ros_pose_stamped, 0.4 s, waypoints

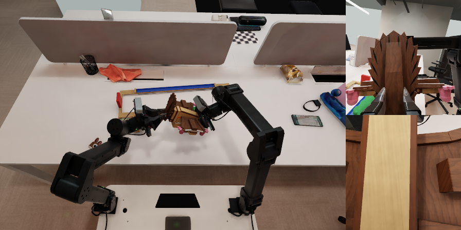R 309 -50 214, -29 88 -38, 95 21 -23, 31. L 304 63 295, 27 -93 26, -95 -21 24, 22. Camera -93 41 915, 53 -2 -85, 0 -100 2
right_pose: {position: {x: 0.3089, y: -0.0500, z: 0.2139}, orientation: {x: -0.567, y: -0.605, z: -0.267, w: 0.491}}
right_gripper: {position: 0.0312}
left_pose: {position: {x: 0.3039, y: 0.0632, z: 0.2945}, orientation: {x: 0.530, y: -0.302, z: 0.572, w: 0.549}}
left_gripper: {position: 0.0219}

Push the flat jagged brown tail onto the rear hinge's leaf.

right_pose: {position: {x: 0.3076, y: -0.0484, z: 0.2149}, orientation: {x: -0.564, y: -0.607, z: -0.268, w: 0.492}}
right_gripper: {position: 0.0000}
left_pose: {position: {x: 0.3023, y: 0.0591, z: 0.2878}, orientation: {x: 0.535, y: -0.305, z: 0.563, w: 0.551}}
left_gripper: {position: 0.0000}
